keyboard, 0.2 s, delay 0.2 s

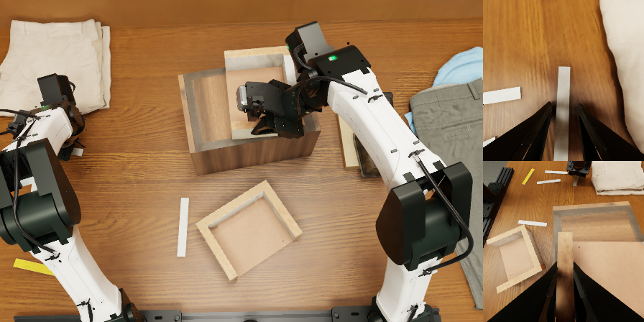R 25 724 341, -63 78 -6, -9 0 100, 18. L -452 893 372, -55 83 9, 16 0 99, 38. Camera 907, -1 94 35, 100 1 0

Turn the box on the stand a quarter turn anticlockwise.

R> d1 r2 i1 z38 L> r1 x29
